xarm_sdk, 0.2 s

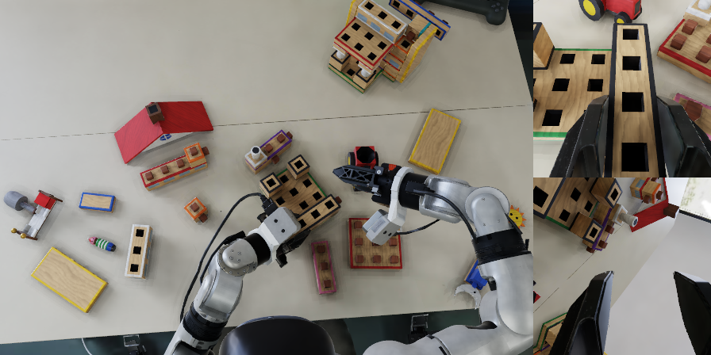R 316 -136 176, 43 75 -51, 1 56 83, 44. L 268 -64 53, 43 -74 -51, -86 -51 1, 31. Camera 69 12 950, 31 -2 -95, -8 -100 0
right.set_servo_cartesian([316.4, -136.1, 175.7, 121.4, 13.3, 157.9])
right.set_gripper_position(444)
left.set_servo_cartesian([268.0, -64.2, 52.8, 178.8, -59.4, -58.4])
left.set_gripper_position(318)

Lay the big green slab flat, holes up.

right.set_servo_cartesian([316.4, -136.2, 175.7, 121.4, 13.3, 158.0])
right.set_gripper_position(448)
left.set_servo_cartesian([266.1, -67.0, 54.7, 179.4, -59.8, -59.1])
left.set_gripper_position(179)
